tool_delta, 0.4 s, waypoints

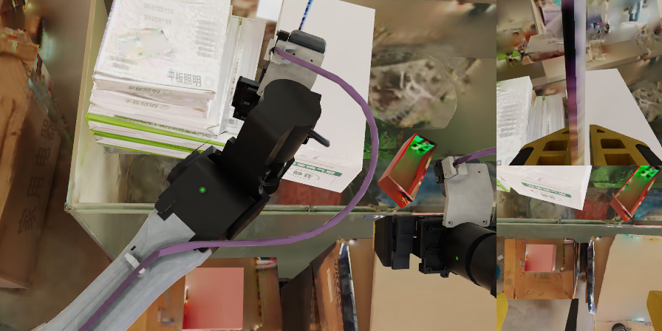R 287 551 146, -4 89 46, 100 2 6, 93. L 107 499 340, 28 28 92, 95 2 -30, 4. Camera 856, 10 92 38, 99 -11 0

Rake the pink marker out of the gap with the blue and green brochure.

R500500500 L503478527509509497496
